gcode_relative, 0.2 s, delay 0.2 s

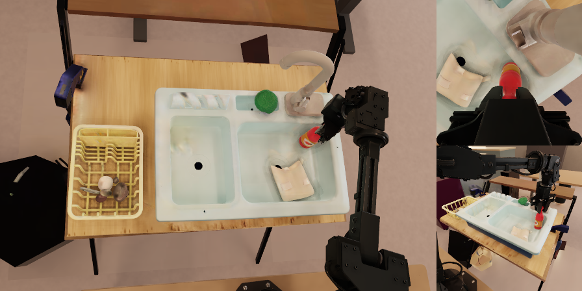R 356 -133 124, -1 0 -100, 74 -67 -1, 15. Camera 158 244 775, 25 -22 -94, -10 -97 20

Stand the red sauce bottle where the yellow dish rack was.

G91 G1 X-1.4 Y20.3 Z29.2 A0.3 B0.3 C0.4 S0.0
